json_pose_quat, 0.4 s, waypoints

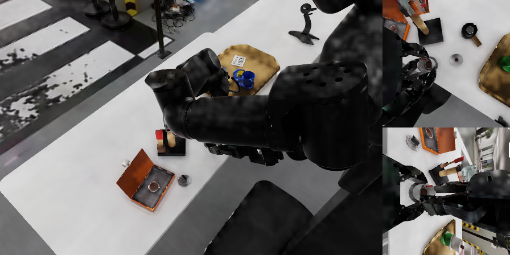R 322 -2 55, 86 -2 -50, -2 -100 0, 56. L 325 -6 95, 0 0 -100, -87 -49 0, 47. Camera 5 535 918, 38 -48 -79, -78 -62 0
{"right": {"position": [0.322, -0.002, 0.055], "rotation": [0.005, 0.866, -0.010, 0.499], "gripper": 0.056}, "left": {"position": [0.325, -0.006, 0.095], "rotation": [0.001, -0.864, 0.503, -0.002], "gripper": 0.047}}

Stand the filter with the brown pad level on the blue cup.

{"right": {"rotation": [0.005, 0.866, -0.009, 0.499], "gripper": 0.015}, "left": {"position": [0.325, -0.005, 0.104], "rotation": [0.001, -0.865, 0.502, -0.002], "gripper": 0.048}}
